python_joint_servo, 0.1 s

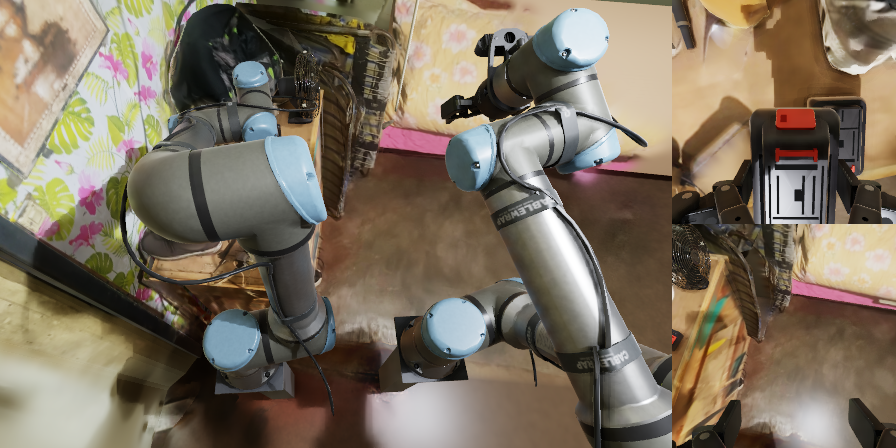R joints -72 -54 -112 -77 84 14, 375 -276 429, 48 2 -88, 3 -100 -1, 87. L joints -80 -101 -112 -58 89 -59, 523 178 118, 0 0 -100, 93 -36 0, 68. Camera -169 31 988, 48 -3 -87, -5 -100 1
right.servo_j([-1.259, -0.946, -1.952, -1.353, 1.468, 0.250])
right.gripper.move(0.087)
left.servo_j([-1.399, -1.766, -1.949, -1.020, 1.558, -1.028])
left.gripper.move(0.068)

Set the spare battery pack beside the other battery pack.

left.servo_j([-1.365, -1.812, -2.126, -0.797, 1.558, -1.011])
left.gripper.move(0.028)
